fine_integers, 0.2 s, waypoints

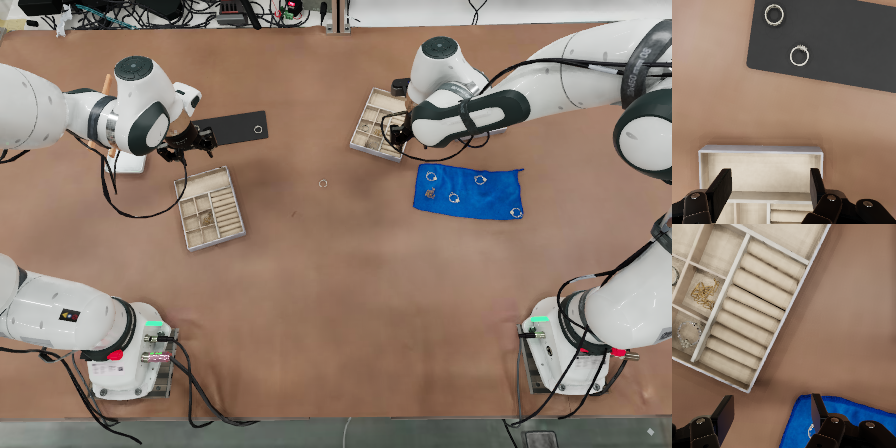R 479 -194 67, -2 -1 -100, 10 -99 1, 68. L 436 388 97, 3 0 -100, 32 -95 2, 68. Camera -113 14 1035, 35 1 -93, -1 -100 -1
47865,-19360,6730,31243,1630,-397,6815,43630,38836,9694,30893,5095,524,6786

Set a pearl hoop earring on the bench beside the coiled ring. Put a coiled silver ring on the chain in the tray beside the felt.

43570,-23670,5795,30903,5640,-78,6795,52542,39499,5751,31108,4700,-22,6810
